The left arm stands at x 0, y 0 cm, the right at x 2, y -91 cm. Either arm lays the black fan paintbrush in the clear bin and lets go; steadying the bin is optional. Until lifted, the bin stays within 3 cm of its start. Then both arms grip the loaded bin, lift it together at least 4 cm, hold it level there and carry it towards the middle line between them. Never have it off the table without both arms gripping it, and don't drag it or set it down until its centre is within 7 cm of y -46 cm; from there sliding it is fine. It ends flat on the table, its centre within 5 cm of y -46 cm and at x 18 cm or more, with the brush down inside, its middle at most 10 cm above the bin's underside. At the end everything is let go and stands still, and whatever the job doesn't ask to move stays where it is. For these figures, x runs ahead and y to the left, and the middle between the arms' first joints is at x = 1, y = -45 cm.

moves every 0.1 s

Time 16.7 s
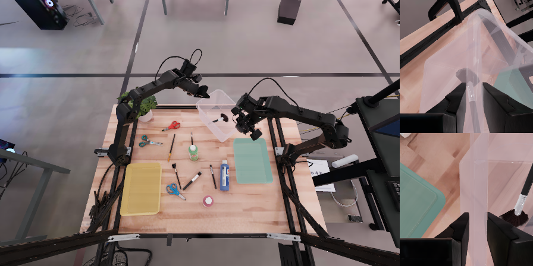C565 R546686346466594509441471575013 L510683391579561494547433443013

R500485500 L500485499
R500494500 L500494500
R500497500
hold
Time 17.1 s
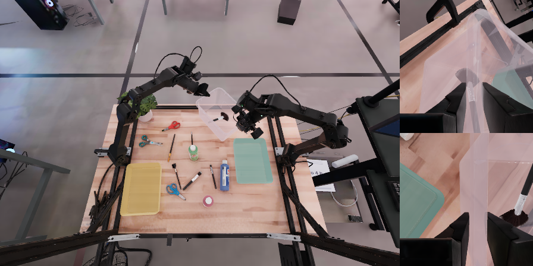C565 R546684346466594509441471575013 L510680391579561494547433443013

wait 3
R494500499500501500490 L496501500500501500490
R489500497500502500490 L493501500500502500490
R477499493500505500490 L486501498500505500490
R468499490500507501490 L480501497500508500490
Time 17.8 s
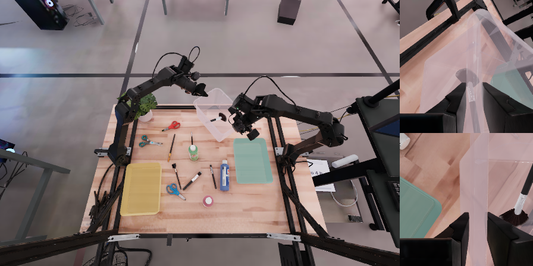C565 R540684344467594511445472578013 L506681391579561490544433441013

R463499488500508501490 L477500497500508500490
R464499489500508501490 L478501496500508500490
R470503492500507500490 L481505497500506500490
R474508493500505500490 L484510498500505501490
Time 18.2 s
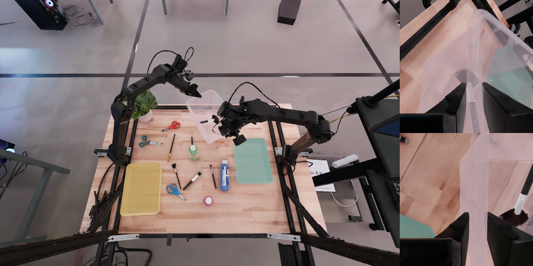C565 R527685340468594514453471583013 L498682390578560482538432437013

R483518496500503500490 L490520499500504501490
R489527498500502500490 L495527499
R496528499 L498529499
R499524500 L499525500
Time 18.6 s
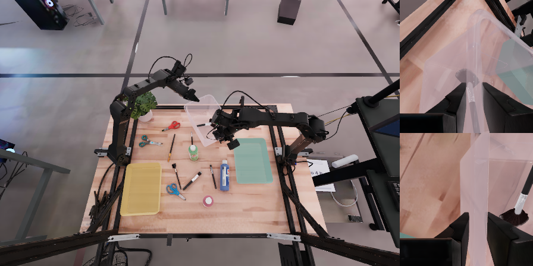C565 R523695339469594515455472585013 L496691390577561480537433436013

R499518501 L500519499
R500515501 L501515500
R500510500 L500510500
R500506500 L500507500
